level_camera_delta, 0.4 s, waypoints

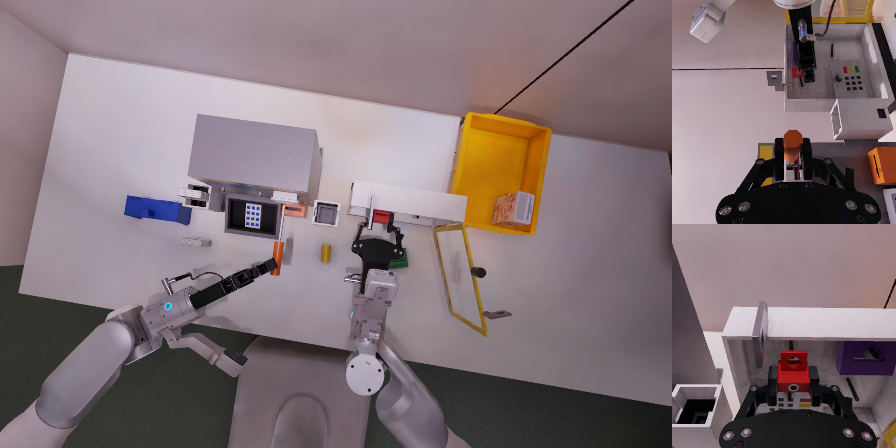R 79 642 36, 15 21 97, 99 -2 -15, 27. L -112 606 -41, 90 -1 44, 1 100 1, 15. Camera 812, 0 100 5, 100 0 0

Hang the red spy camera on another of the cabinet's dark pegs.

R501505516500500500490 L500500500500500500485
